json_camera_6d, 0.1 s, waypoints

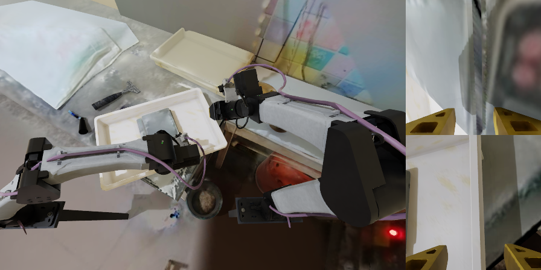R 59 -88 626, -47 -4 88, 88 -14 46, 43. L -163 35 612, -31 -25 92, 32 88 35, 29. Camera 615, 0 -46 -89
{"right": {"position": [0.059, -0.088, 0.626], "rotation": [-0.109, -0.989, -0.099, 0.876, -0.143, 0.461], "gripper": 0.043}, "left": {"position": [-0.163, 0.035, 0.612], "rotation": [0.895, -0.401, 0.195, 0.320, 0.882, 0.346], "gripper": 0.029}}

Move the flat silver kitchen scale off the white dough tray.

{"right": {"position": [0.059, -0.088, 0.626], "rotation": [-0.113, -0.988, -0.101, 0.876, -0.147, 0.459], "gripper": 0.042}, "left": {"position": [-0.165, 0.029, 0.613], "rotation": [0.895, -0.399, 0.198, 0.316, 0.883, 0.347], "gripper": 0.028}}
